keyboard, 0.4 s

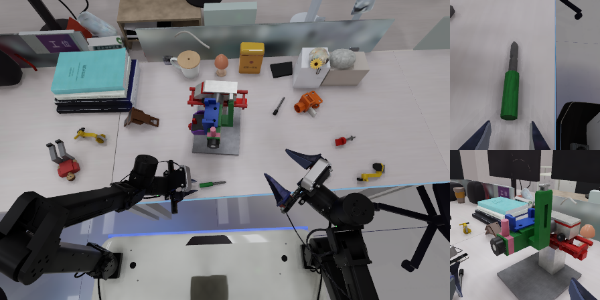R 141 547 193, -73 -1 68, 68 3 73, 86. L -95 764 192, 82 56 14, 16 1 -99, 30. Camera 793, 1 92 39, 100 -1 0

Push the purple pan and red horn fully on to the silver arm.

L> d14 f9 w2 x1
